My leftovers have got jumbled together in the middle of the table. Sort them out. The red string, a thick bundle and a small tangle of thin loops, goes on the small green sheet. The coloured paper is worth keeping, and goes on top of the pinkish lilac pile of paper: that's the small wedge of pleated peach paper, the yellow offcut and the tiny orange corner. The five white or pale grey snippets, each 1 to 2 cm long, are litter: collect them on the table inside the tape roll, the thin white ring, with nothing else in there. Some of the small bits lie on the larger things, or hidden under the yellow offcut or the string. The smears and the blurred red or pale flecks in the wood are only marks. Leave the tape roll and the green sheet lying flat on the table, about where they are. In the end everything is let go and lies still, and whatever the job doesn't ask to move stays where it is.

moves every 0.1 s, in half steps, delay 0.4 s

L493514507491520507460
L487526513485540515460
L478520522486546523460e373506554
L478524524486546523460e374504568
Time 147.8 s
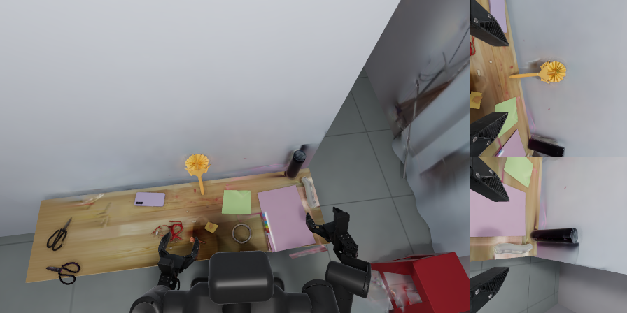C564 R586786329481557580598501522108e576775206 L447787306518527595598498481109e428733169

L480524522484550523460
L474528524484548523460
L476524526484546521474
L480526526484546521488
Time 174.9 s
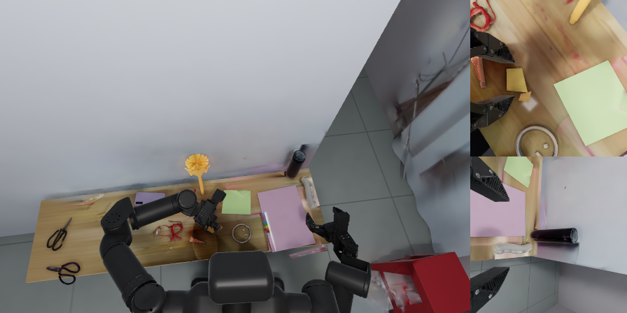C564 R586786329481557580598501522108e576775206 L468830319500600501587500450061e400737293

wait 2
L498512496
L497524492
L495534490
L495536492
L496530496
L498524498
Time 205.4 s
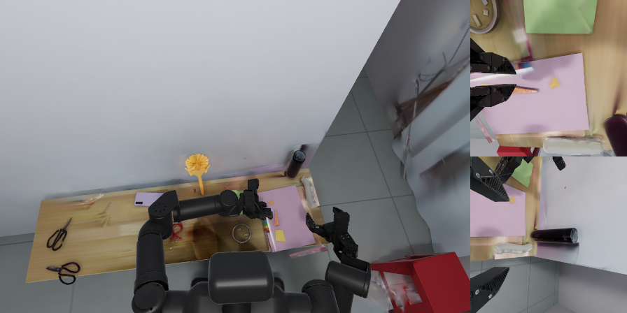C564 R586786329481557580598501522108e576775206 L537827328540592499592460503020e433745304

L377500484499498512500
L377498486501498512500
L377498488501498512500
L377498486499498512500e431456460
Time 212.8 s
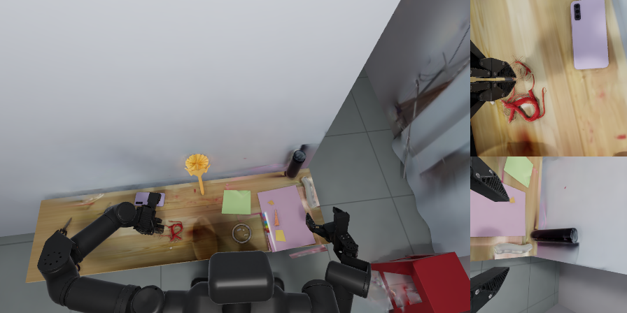C564 R586786329481557580598501522108e576775206 L412827312499600501599501489007e373718262

L624504486498518500500
L624504484498520500500
L624504484498520500500e566518580
L624504484498518500500e576516581
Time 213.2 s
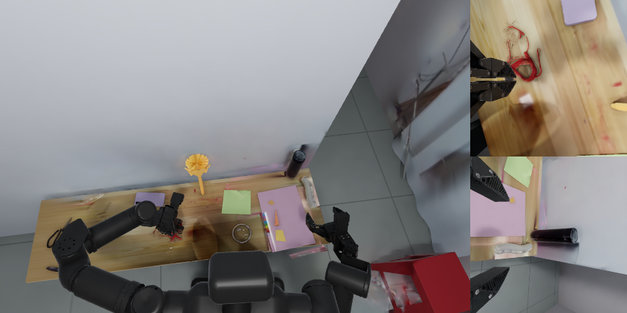C564 R586786329481557580598501522108e576775206 L432826312500600501598501479007e377721270

L619502490500518500500
L619504492500518500500
L619504492498518500500
L623504492498518500500
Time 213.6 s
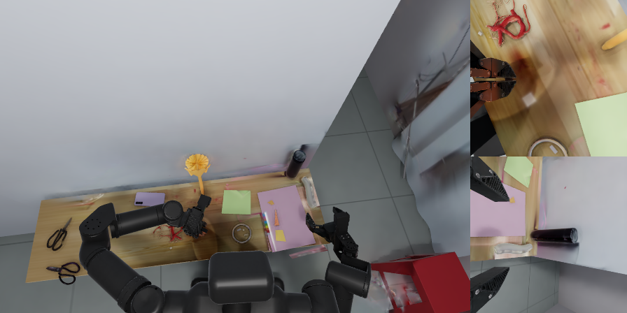C564 R586786329481557580598501522108e576775206 L461826309500600500594500465007e390727288

L623504494500516500500e616502554
L599524492500516500500e603502539
L570544498502516500500
L534550499500510502500
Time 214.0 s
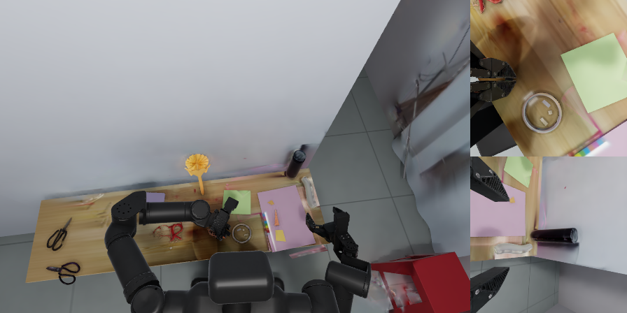C564 R586786329481557580598501522108e576775206 L485826308500600500588500453007e409731301

L510546495
L498528498
L498512496
L500504496
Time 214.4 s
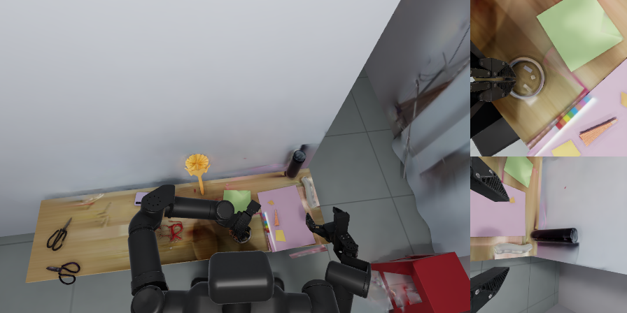C564 R586786329481557580598501522108e576775206 L504831307500600500583500444007e428733308

L500504496
L500504496
L500504496
L500504498
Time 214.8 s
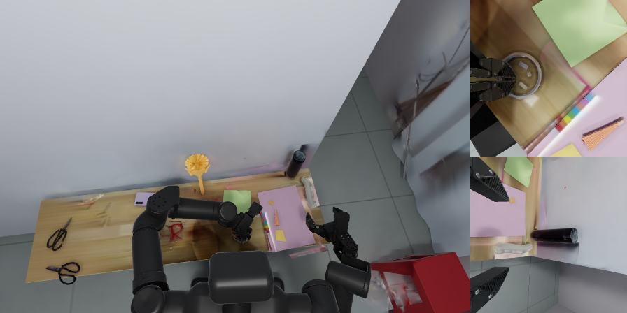C564 R586786329481557580598501522108e576775206 L505835307499600500582500443007e431735308

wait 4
L500500500500500500540
L500500500500500500540
L496478500500500500540
L494456501500500500530
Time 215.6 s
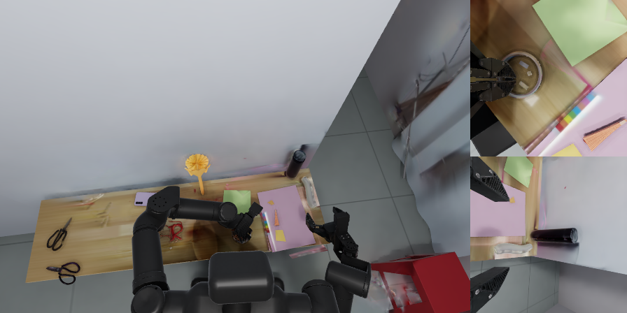C564 R586786329481557580598501522108e576775206 L505835307499600500582500443007e431736308

L461450509502508498518
L429456510502516498509
L399478512502516500500
L387494511502516500500
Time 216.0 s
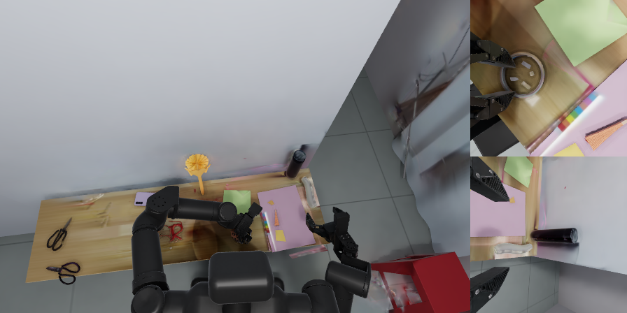C564 R586786329481557580598501522108e576775206 L504833306499600499582500443051e429735308

L377502508500516500500
L379500508500516500500
L379500508500516502500
L381500506500516500500
